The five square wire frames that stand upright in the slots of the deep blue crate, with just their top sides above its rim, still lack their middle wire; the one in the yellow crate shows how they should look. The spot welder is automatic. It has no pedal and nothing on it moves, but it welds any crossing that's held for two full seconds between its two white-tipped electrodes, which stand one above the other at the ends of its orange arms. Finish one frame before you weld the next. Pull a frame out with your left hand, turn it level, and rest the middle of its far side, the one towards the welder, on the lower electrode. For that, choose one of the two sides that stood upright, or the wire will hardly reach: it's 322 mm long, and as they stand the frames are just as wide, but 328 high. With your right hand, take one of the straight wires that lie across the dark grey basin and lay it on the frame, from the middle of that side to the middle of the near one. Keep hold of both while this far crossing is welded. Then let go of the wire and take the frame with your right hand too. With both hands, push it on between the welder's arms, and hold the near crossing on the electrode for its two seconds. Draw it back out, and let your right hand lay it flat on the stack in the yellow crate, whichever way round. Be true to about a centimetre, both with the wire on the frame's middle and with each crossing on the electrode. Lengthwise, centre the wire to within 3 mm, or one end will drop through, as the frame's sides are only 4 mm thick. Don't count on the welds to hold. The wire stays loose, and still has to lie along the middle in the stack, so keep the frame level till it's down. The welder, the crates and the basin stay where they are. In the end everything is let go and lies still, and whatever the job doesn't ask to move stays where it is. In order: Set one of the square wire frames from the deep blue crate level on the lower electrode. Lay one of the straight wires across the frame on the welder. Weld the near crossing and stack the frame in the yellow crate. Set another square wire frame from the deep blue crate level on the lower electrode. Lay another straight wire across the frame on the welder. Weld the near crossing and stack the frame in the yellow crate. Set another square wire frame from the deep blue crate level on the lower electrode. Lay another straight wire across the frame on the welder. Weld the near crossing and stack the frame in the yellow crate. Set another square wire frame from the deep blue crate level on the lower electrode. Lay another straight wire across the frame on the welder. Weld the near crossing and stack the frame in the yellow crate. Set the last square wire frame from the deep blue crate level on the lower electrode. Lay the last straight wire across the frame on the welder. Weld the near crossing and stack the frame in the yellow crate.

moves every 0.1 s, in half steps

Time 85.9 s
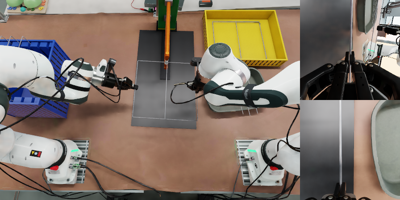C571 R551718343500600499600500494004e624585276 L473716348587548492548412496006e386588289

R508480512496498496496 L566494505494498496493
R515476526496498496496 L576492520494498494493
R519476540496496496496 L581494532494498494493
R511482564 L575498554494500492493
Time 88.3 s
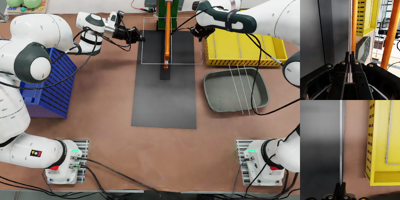C571 R560711418506600495600494498004e613609322 L481712421588547500547412501006e390614327

R444530513504496506496 L546522489496510496493
R444530513504496506496 L546522487496510496494
R444530513504496506496 L546524487496510496494
R444530511504496506496 L546524487496510494494
R444530511504496506496 L546524485496510494494
R440536515504494506496 L544528483496508496494
R436540517504492506496 L542530481498508496494
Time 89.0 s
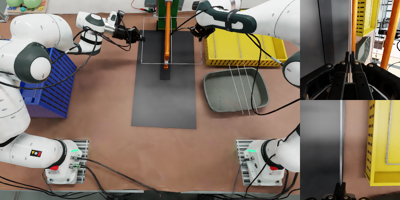C571 R560711418506600495600494498004e613610322 L481712421588547500547412500006e390614328

R427544524506492506496 L536534487498506496494
R421548534506490508496 L532536491498504496493
R413546540506490506496 L526536499
R409544546506492506496 L520536504498504496494
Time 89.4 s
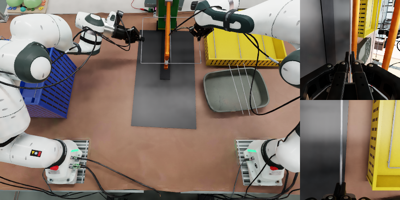C571 R558713421505600495600495500004e612612324 L479713423588548501548412501006e389614328

R405544542506494506496 L518536506498506496494
R405544538506494506496 L516536506498508494494
R411546532504496506496 L522540500498508494494
R417546526504496506496 L528542497498510494494
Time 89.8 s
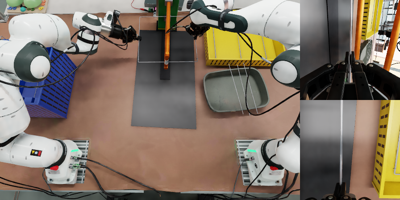C571 R554715424505600495600495501004e610617327 L475715425588548503548412502006e388615329

R426548520504498504496 L536542493498510494494
R432548517506498504496 L542542491500512494494
R436542513506498504496 L546538489500512494494
R438538511506498504496 L548532487500512494494
